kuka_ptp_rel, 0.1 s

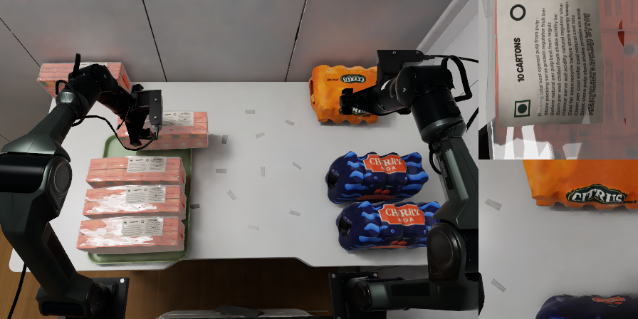R joints 0 94 -84 -3 61 2, 402 -314 261, 43 -1 -90, 0 -100 1, 100. L joints -3 117 -90 -22 62 93, 424 206 127, 8 -34 -94, -100 -6 -6, 69. Camera 2 -2 862, 40 -3 -92, -1 -100 2

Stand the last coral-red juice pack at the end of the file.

R: GRIP(99.4)
L: PTP_REL {A1 1.47, A2 -0.22, A3 0.67, A4 0.05, A5 0.03, A6 1.64}
L: GRIP(28.2)
